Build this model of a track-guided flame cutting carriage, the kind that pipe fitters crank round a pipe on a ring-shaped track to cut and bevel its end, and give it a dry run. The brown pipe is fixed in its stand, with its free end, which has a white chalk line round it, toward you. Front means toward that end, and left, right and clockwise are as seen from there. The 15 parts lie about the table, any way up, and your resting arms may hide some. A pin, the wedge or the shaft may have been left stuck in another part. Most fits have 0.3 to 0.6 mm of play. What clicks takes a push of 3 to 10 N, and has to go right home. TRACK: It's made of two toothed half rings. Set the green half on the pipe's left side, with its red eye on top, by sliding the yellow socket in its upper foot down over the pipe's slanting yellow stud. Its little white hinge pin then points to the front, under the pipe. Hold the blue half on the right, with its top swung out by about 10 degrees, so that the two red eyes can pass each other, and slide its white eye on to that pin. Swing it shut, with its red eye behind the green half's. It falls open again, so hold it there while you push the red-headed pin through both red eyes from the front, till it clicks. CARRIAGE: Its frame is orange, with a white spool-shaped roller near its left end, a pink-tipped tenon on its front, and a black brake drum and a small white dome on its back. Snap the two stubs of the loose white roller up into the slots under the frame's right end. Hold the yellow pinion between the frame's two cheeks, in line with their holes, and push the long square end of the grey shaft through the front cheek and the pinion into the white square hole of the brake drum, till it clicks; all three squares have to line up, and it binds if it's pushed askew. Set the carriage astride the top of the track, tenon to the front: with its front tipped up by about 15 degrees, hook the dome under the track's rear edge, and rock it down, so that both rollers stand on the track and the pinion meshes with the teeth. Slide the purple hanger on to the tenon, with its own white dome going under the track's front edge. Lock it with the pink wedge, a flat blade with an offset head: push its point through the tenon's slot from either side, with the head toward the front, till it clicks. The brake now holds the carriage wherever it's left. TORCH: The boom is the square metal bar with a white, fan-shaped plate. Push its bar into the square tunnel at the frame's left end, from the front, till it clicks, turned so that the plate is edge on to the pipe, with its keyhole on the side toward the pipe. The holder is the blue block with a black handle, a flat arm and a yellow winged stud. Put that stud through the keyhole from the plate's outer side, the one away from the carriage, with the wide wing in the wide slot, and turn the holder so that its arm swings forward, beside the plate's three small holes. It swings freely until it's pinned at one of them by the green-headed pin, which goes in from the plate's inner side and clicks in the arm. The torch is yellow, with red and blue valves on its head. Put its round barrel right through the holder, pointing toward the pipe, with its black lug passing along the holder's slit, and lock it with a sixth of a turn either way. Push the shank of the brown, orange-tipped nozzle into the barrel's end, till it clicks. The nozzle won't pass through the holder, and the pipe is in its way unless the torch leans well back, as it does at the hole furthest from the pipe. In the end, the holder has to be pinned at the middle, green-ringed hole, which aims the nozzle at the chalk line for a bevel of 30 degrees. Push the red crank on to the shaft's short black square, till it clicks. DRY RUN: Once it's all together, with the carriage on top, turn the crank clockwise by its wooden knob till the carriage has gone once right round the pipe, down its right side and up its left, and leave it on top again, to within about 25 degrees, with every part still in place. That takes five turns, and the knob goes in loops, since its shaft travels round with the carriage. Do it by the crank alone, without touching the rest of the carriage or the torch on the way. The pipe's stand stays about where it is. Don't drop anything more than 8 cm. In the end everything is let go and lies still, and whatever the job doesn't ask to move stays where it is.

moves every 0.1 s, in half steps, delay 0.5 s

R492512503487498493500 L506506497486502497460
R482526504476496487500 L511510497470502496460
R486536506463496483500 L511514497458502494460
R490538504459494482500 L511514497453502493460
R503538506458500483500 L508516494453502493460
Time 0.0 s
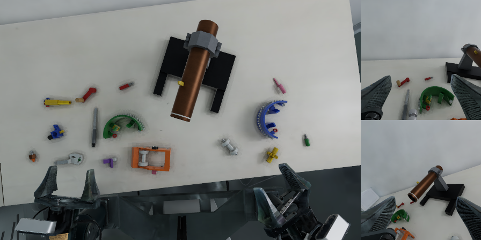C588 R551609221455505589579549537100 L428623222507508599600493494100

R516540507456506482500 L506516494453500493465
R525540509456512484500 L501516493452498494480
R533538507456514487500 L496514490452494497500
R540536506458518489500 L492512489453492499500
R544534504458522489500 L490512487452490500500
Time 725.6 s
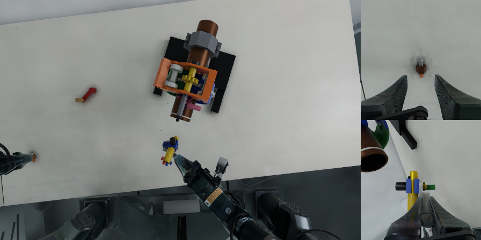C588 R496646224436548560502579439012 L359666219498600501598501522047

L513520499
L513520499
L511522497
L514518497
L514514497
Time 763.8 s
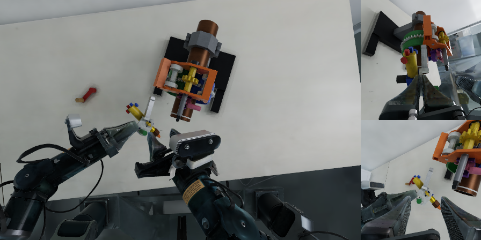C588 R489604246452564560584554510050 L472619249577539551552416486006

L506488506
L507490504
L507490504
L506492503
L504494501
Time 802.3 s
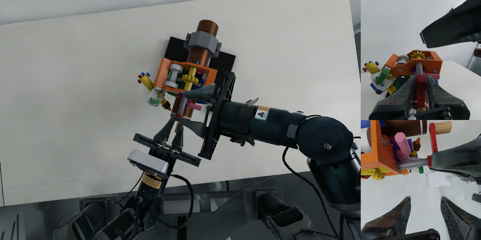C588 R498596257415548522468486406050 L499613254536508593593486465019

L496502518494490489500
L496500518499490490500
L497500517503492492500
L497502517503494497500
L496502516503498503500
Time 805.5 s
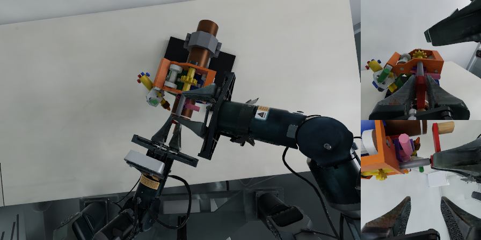C588 R498596257415548522468486406050 L497613254535507593592481467019

L508502534
L508502537
L510500535500498497500
L510500533501498496500
L508502531501500499500
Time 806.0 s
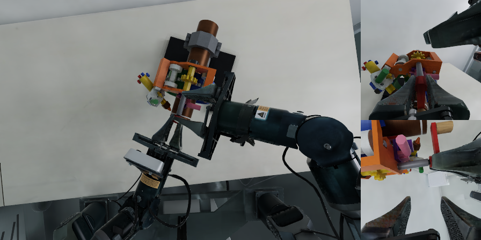C588 R498596257415548522468486406050 L498613254537506593591480465019

L506504531500500503500
L503506531497500503500
L503506531494500503500
L501504530492496500500
L501504530490494496500
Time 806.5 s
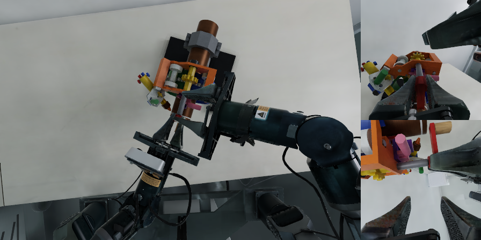C588 R498596257415548522468486406050 L499612255537505593591480464019

L501504530492492492500
L501502530493492490500
L503502528497492489500
L504500527499494490500
L504502527500496494500
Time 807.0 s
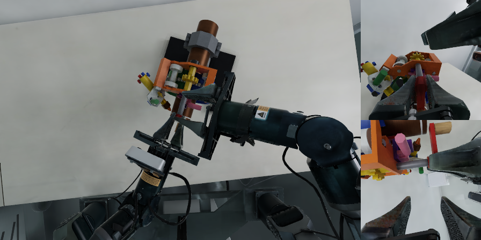C588 R498596257415548522468486406050 L499612255539505592591481463019

L503504528499498501500
L501504521
L500504514
L497504511
L497506506
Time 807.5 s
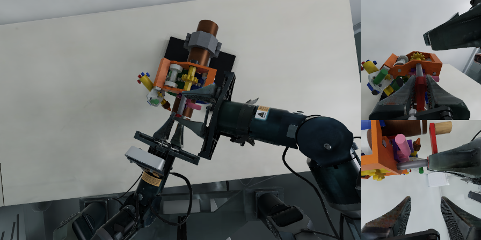C588 R498596257415548522468486406050 L499612256537506593591478465019

L496506501
L496506496
L496504496
L496504499
hold
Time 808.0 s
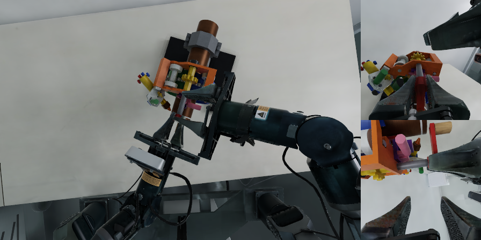C588 R498596257415548522468486406050 L499612256536506593591478465019

hold
hold
L500500500500502500516
L500500500500502500516
L500500500500500500509
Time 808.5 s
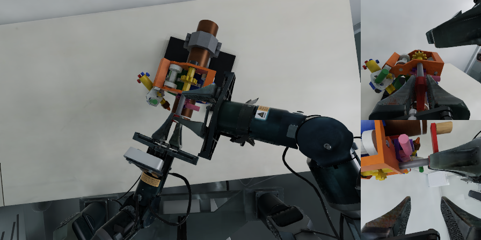C588 R498596257415548522468486406050 L498613255535506593592478467019

hold
hold
hold
L497500492
L493500479
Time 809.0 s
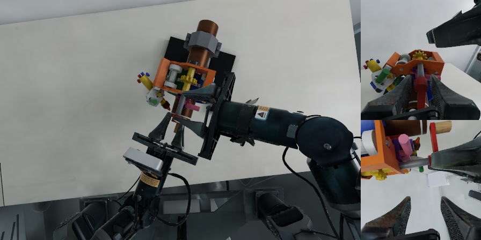C588 R498596257415548522468486406050 L497613255535506593592478467034

L493498482
L490498482
L489500483
L487500482
L489500489
L490500490
L490500487
L490500484
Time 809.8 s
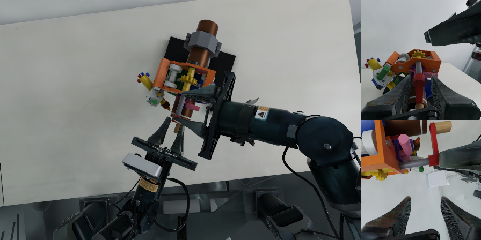C588 R498596257415548522468486406050 L497613252536506593591478466034

L490502484
L492502492
L493502496
L494500497
L496500499
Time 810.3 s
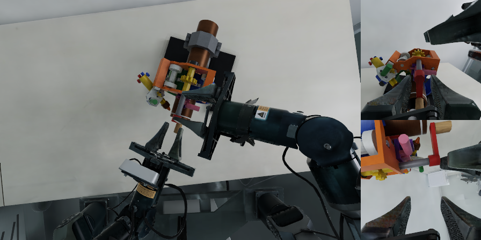C588 R498596257415548522468486406050 L496613249536506593591478466034

L494502500
L496502501
hold
hold
hold
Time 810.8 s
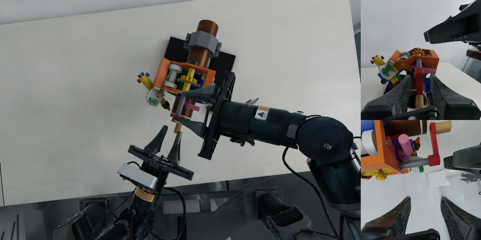C588 R498596257415548522468486406050 L495612247536506593591478466034

hold
hold
L476482504496504501500
L453466510492506503500
L459470510490506504500
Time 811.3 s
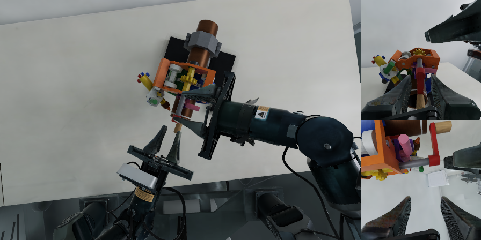C588 R498596257415548522468486406050 L495613247536506593592478466034

L462468513490512504500
L460462517489516503500
L466468514490516501500
L463466514492516503500
L455460517489514503500
L465464513490512501500
L458472508489508506500
